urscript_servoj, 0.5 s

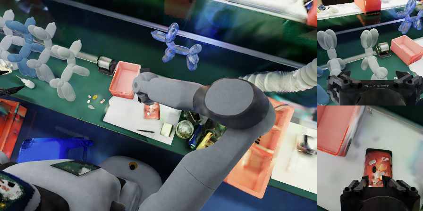R joints -135 -74 74 103 155 -25 36, 443 -44 78, 16 7 -99, 44 -90 0, 30. L joints 143 -54 -113 -122 -51 34 51, 296 463 275, 75 -29 -60, -37 -93 -2, 102. Camera 144 -198 966, 31 11 -94, 33 -95 0
servoj([-2.3602, -1.2921, 1.2930, 1.7969, 2.7077, -0.4375, 0.6226]) # right
rq_move(181) # right
servoj([2.4962, -0.9374, -1.9730, -2.1350, -0.8936, 0.5917, 0.8953]) # left
rq_move(0) # left

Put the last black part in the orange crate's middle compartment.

servoj([-2.5047, -1.3001, 1.3084, 1.7046, 2.6201, -0.4241, 0.6182]) # right
rq_move(204) # right
